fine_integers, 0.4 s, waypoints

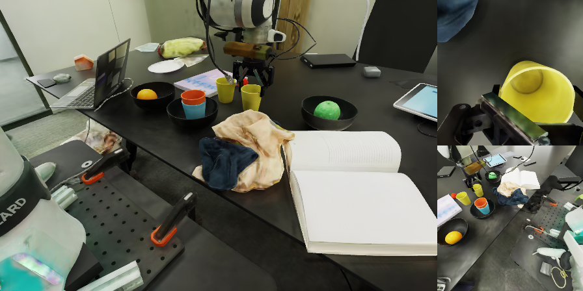R 704 112 76, -2 0 -100, -14 99 1, 78. Camera 47 -307 419, 60 53 -60, 65 -76 -2
70382,11223,7562,2216,-31168,-64,7840

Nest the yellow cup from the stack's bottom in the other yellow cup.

70048,12289,19466,2439,-31275,0,3866
